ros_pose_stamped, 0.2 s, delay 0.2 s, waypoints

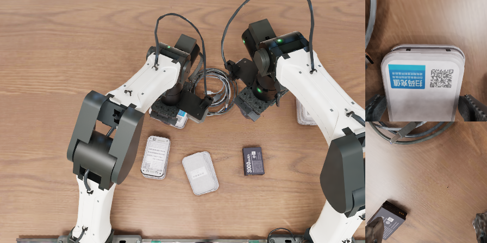R 338 -132 108, -2 0 -100, 67 -74 -1, 79. L 355 82 28, -6 3 -100, -92 38 6, 59. Camera 26 38 890, 33 2 -95, 0 -100 -2
right_pose: {position: {x: 0.3379, y: -0.1316, z: 0.1080}, orientation: {x: -0.933, y: -0.360, z: 0.011, w: 0.003}}
right_gripper: {position: 0.0788}
left_pose: {position: {x: 0.3553, y: 0.0817, z: 0.0281}, orientation: {x: 0.554, y: -0.832, z: -0.029, w: 0.015}}
left_gripper: {position: 0.0595}

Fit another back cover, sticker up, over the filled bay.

right_pose: {position: {x: 0.3389, y: -0.1322, z: 0.1082}, orientation: {x: -0.933, y: -0.359, z: 0.015, w: -0.001}}
right_gripper: {position: 0.0784}
left_pose: {position: {x: 0.3522, y: 0.0789, z: 0.0285}, orientation: {x: 0.548, y: -0.836, z: -0.032, w: 0.018}}
left_gripper: {position: 0.0537}
